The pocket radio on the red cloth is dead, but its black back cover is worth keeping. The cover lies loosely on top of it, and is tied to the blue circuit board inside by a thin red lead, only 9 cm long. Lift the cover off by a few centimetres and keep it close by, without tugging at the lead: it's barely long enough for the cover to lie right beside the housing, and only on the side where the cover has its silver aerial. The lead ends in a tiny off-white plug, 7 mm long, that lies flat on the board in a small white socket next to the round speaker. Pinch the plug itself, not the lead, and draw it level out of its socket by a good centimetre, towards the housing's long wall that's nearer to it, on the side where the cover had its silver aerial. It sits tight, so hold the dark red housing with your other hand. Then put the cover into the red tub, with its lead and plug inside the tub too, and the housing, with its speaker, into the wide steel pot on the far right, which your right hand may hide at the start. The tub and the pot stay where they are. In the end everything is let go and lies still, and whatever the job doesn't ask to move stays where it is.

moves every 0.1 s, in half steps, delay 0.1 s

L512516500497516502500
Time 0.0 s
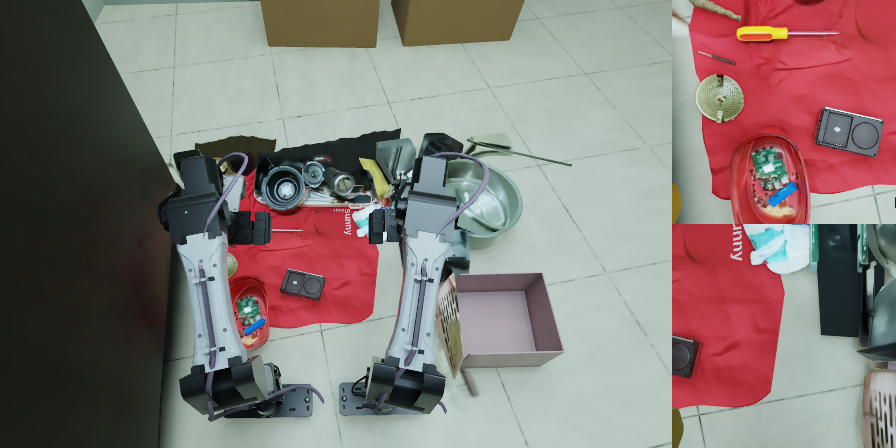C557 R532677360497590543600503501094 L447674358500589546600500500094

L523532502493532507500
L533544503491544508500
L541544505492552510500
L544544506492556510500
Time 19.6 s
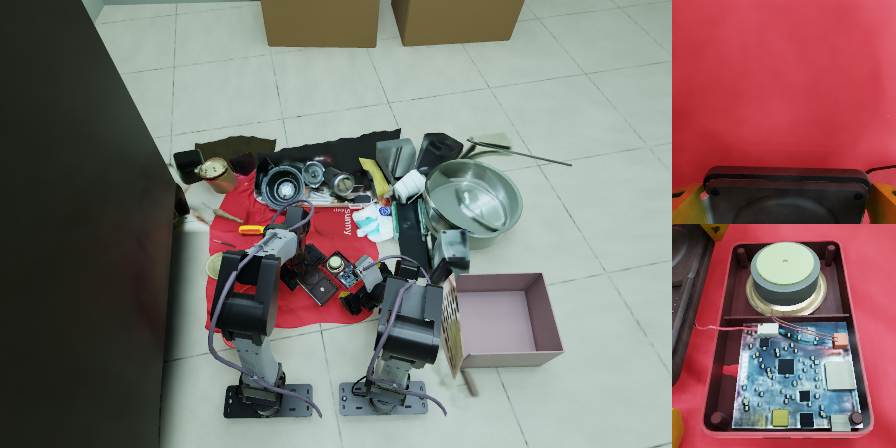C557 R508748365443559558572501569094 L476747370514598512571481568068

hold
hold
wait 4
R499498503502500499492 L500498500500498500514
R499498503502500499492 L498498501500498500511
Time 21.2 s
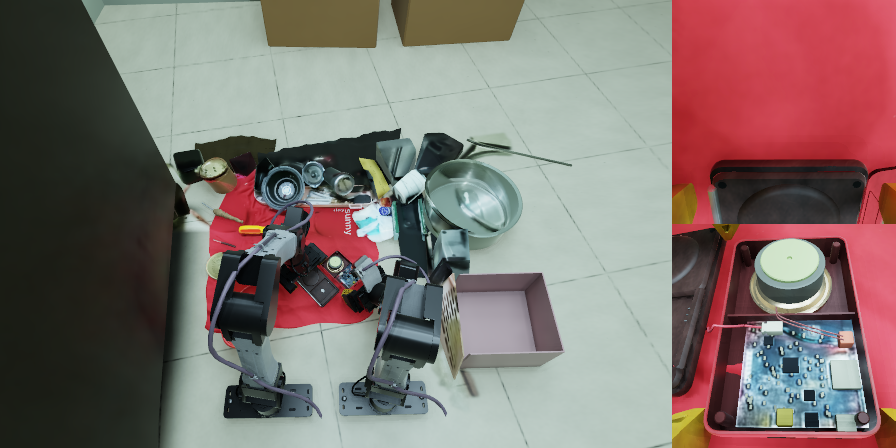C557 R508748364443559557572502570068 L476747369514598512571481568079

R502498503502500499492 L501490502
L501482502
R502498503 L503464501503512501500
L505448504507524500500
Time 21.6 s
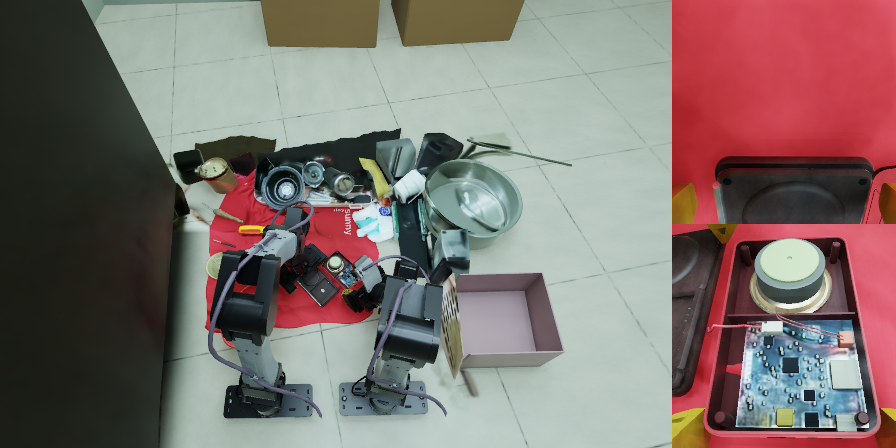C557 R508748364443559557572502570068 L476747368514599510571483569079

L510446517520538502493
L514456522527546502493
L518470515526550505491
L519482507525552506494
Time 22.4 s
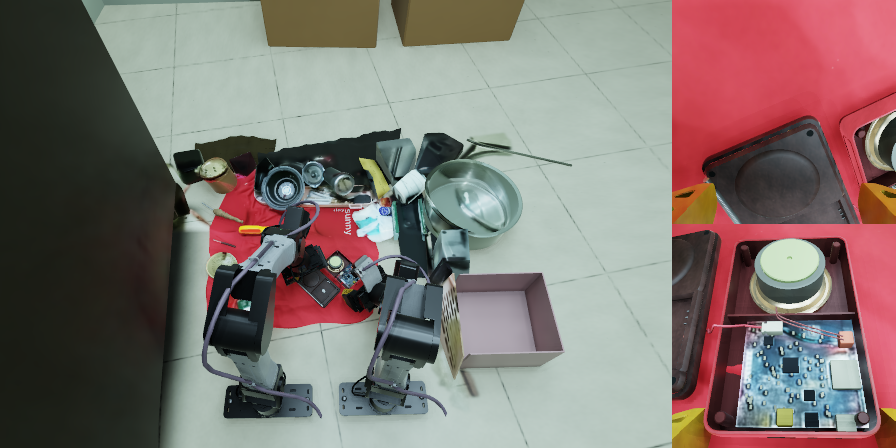C557 R508748365443560557572502570068 L478741368516596521591477534060

L525492494524556509491
L524492493524556509493
L526492493523558507491
L528492492521558508493
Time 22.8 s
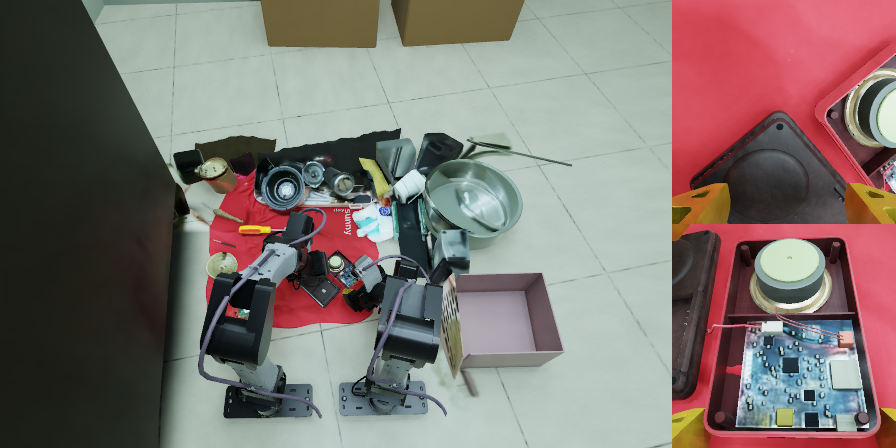C557 R508748365443560557572501570068 L481741368519594527597478509048

L529492494521558508491
L529492494523558507494
L529492494524558509491
L528492492524558509493
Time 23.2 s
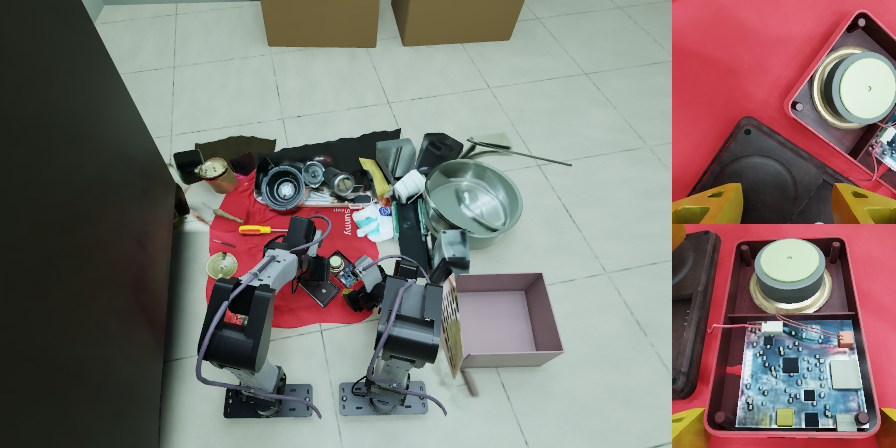C557 R508748365443560557572501570068 L484740367523592532597482482036

L530492491523558507491
L528492492525558506494
L531492493525558506491
L531492490525558506493
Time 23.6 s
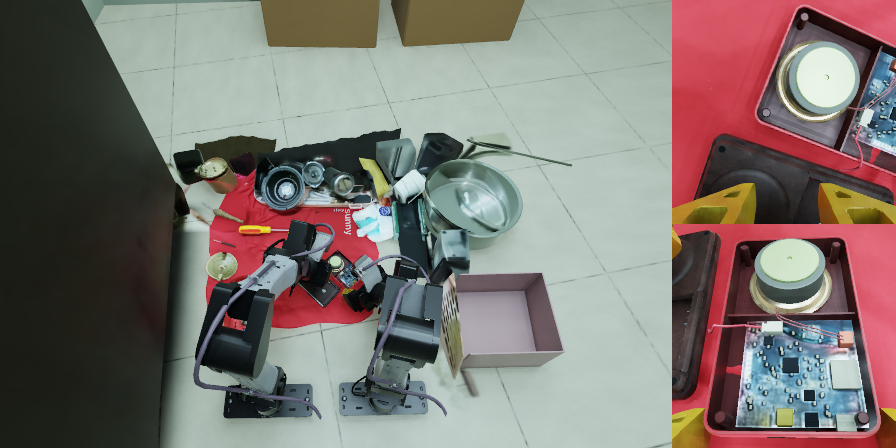C557 R508748365443560557572501570068 L486740367528589535590489457024

L532492492523556507491
L534494491523556507494
L535496495519542505500
L534500493513528502500
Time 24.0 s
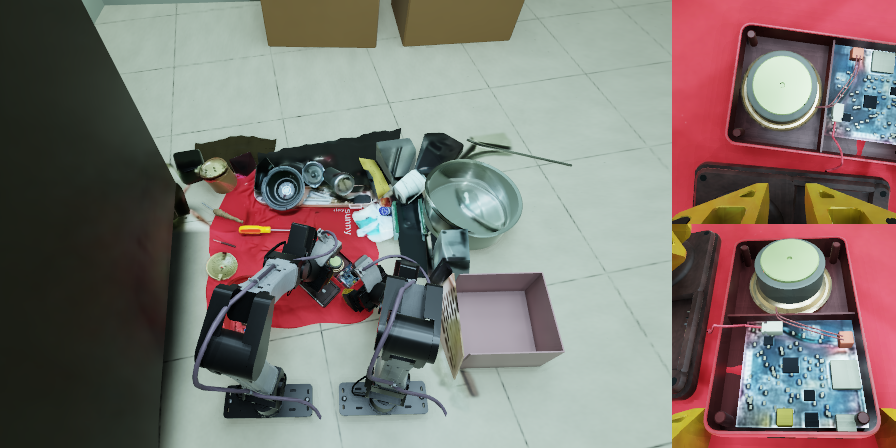C557 R508748365443560557572501570068 L489740366534587537577497436014

L529502494507518500500
L527506495502512499500
L527510495500508500500
L525512494500508500500
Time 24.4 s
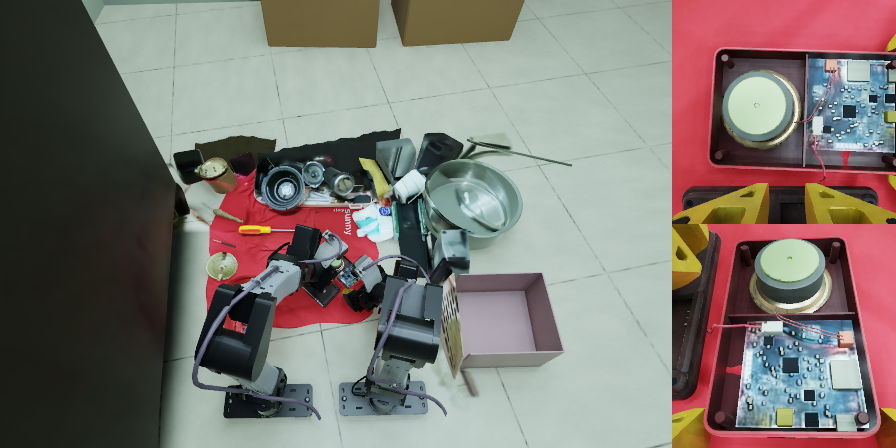C557 R508748365443560557572501570068 L492740366536585538572500431014

L518512496
L511510495
L509510495
L509510495
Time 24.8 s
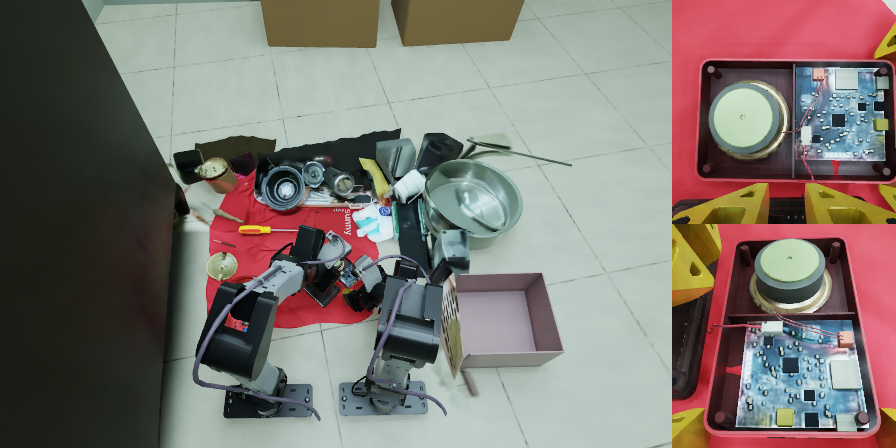C557 R508748365443560557572501570068 L494740366537585537571500429014

L507510496
L507510496
L506508494
L504506495
L502504499
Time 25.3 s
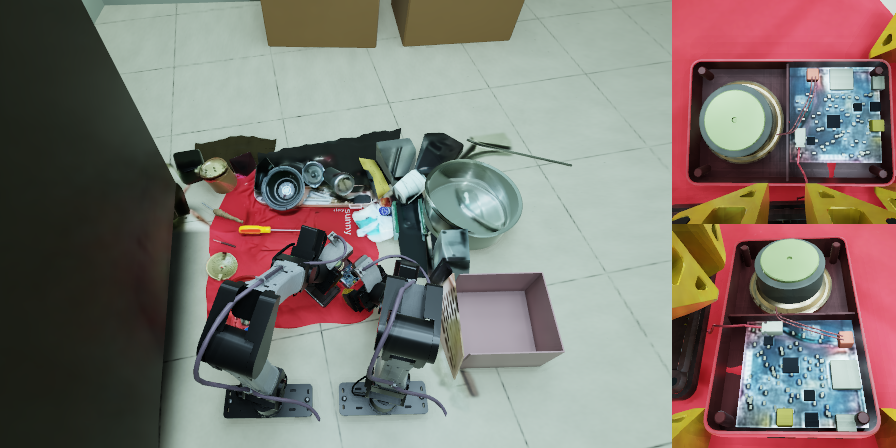C557 R508748365443560557572501570068 L495741365537585537570500429014

hold
hold
hold
hold
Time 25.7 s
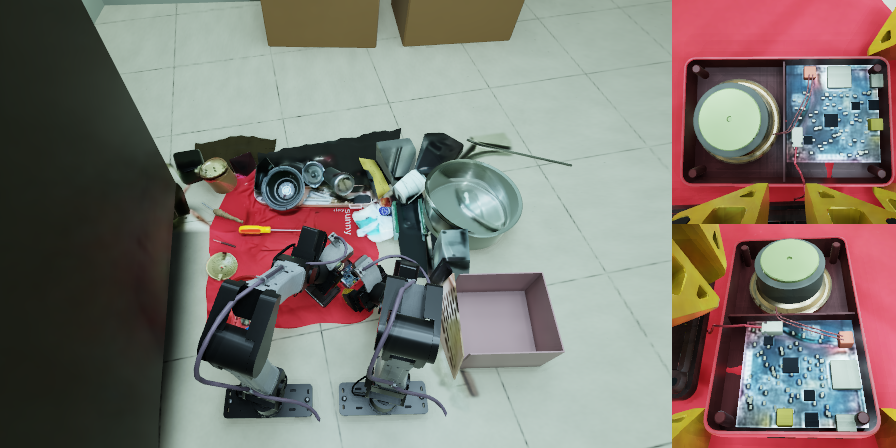C557 R508748365443560557572501570068 L495742365537585536570500428014

L509504506
L518510515
L524514516
L522510520
L520498525
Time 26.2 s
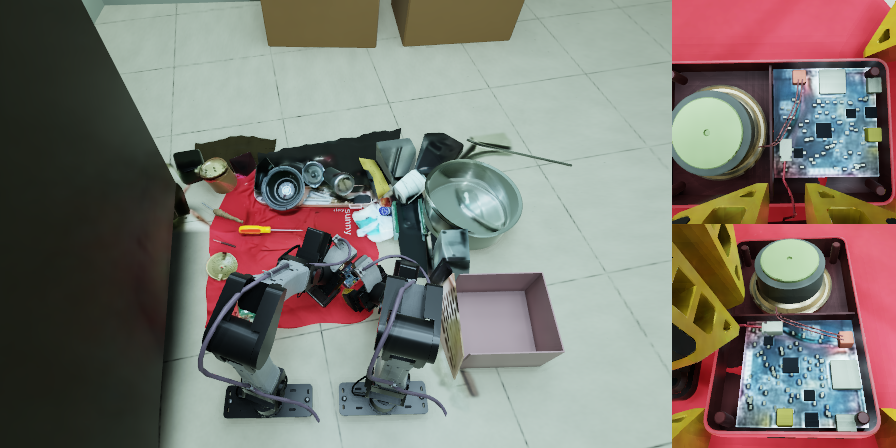C557 R508748365443560557572501570068 L498745365537586534569499428014

L516498526
L513498525
L509498523
L507500519
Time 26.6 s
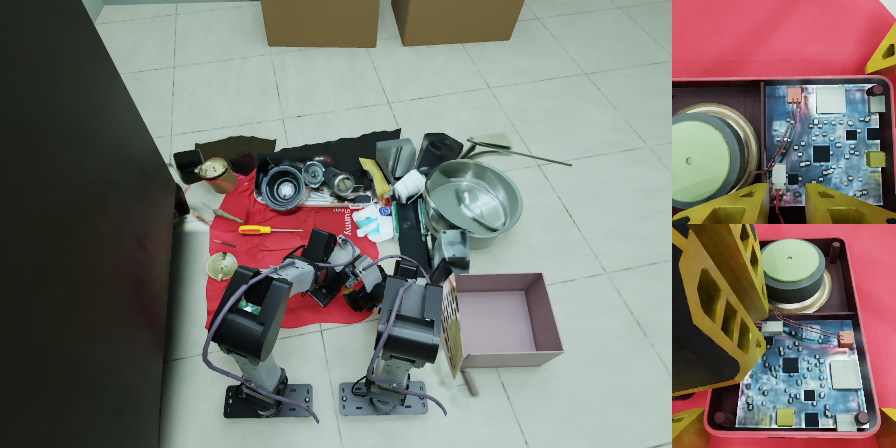C557 R508748365443560557572501570068 L500747367538586535569499428014

L503504517
L502504515
L501504509
L500504507
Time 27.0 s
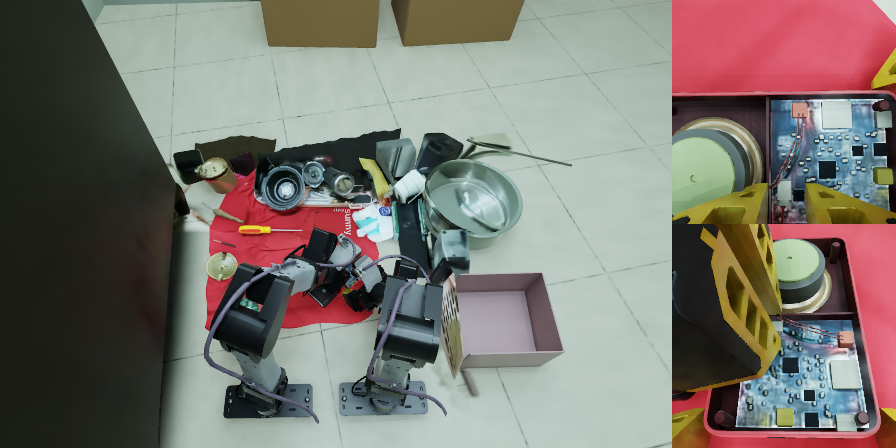C557 R508748365443560557572501570068 L500747368538585536569500428014

L500504507
L500504507
L500504507
L499504506
L499504503
L499504503
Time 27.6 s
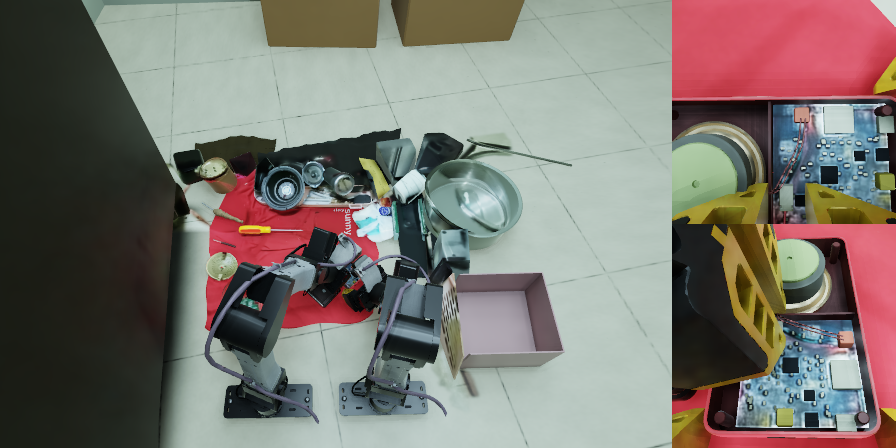C557 R508748365443560557572501570068 L501747369538585536569500428014

L499504503
L499504503
L498504501
L499504503
L499504503
L498504501
L498504501
L498504501
L498504501498502501495
L498504501498502501495
L497504502499500503495
L496504500499500503495
L496504498498500501495
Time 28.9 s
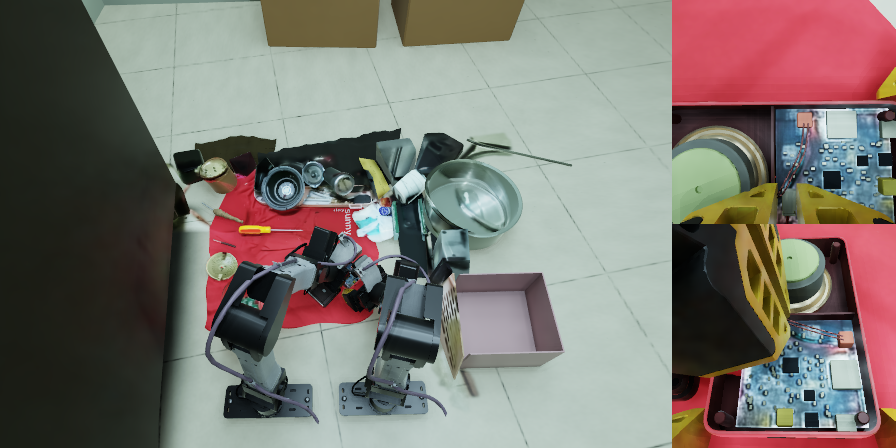C557 R508748365443560557572501570068 L501747369538585536569500428005

L494504499
L494504499
L494504499
L497504499498500501506
L497504499
L499504498
L499504498
L499504498
L497504499
L497504499
L497504499
L499504498
L499504498
L499504498
L497504499
L497504499
L494504494
L492502491
L488502488
L486502485
L484500482
L480500479
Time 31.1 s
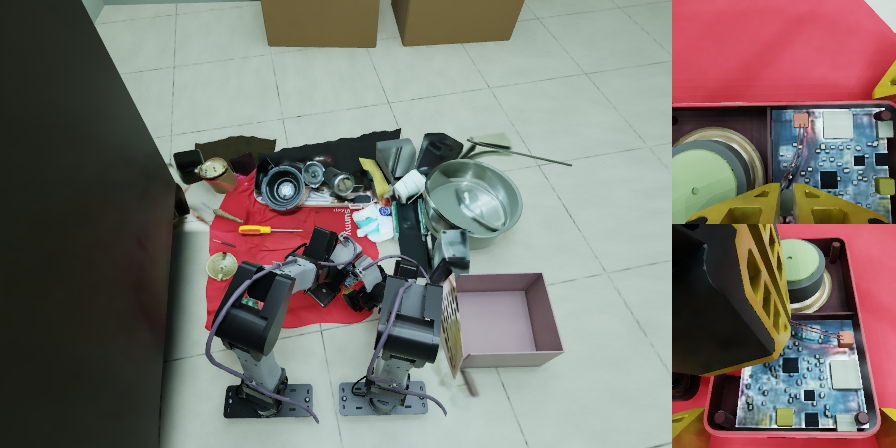C557 R508748365443560557572501570068 L501747369539585536569499427004

L480500479
L483500480
L485500483
L485500483
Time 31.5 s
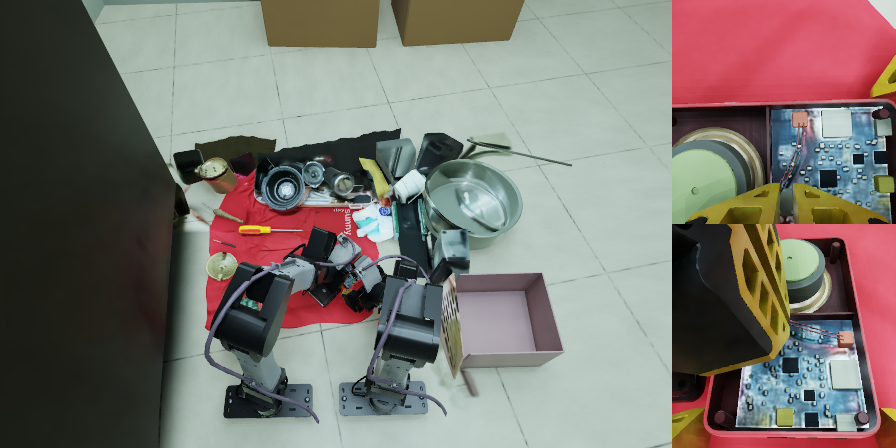C557 R508748364443559556571502570068 L501747369539585536569499427004

L485500483
L485500483
R504502502 L490500487
R507502503 L495502489
R509504504500504496490 L498502492
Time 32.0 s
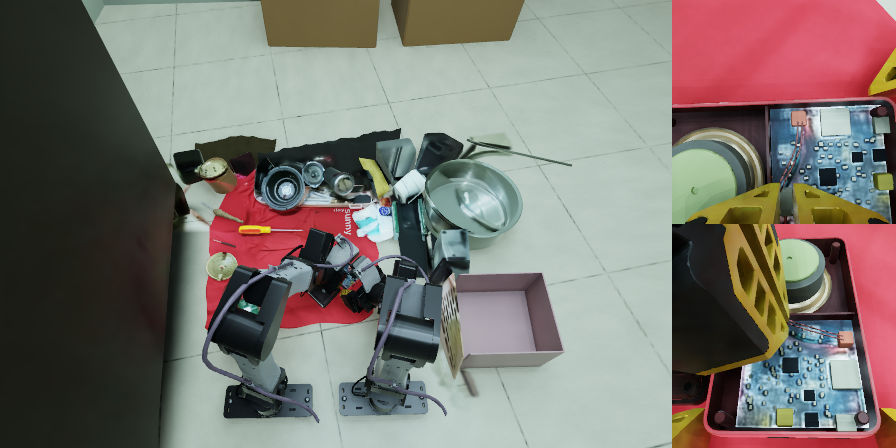C557 R506748364441558556570503571068 L499746368539584537569500428004

R510502505500504496490 L499502494
R510502505500506496490 L499502494
R510502505500506496490 L500502496
R508500505
